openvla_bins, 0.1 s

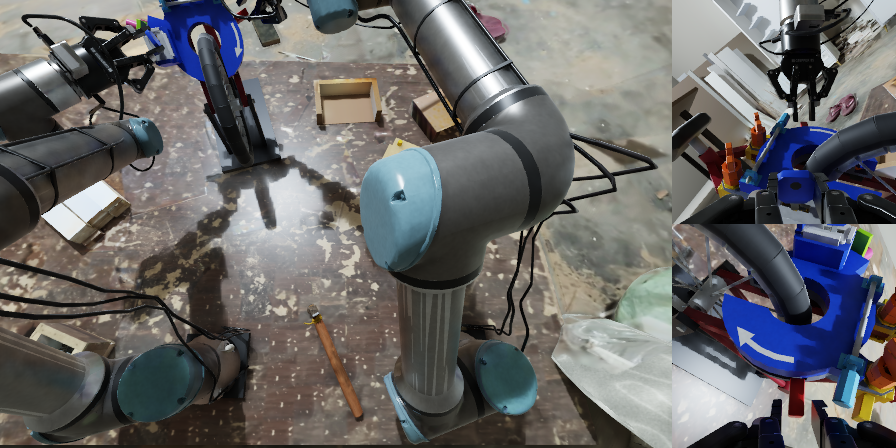R -198 -485 621, -61 -7 79, -55 -69 -48, 28. L -375 -371 561, 62 -67 41, 47 74 48, 32. Camera 780, 2 -36 -93

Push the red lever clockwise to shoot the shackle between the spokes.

127 128 129 128 128 128 81 128 128 128 128 128 128 1
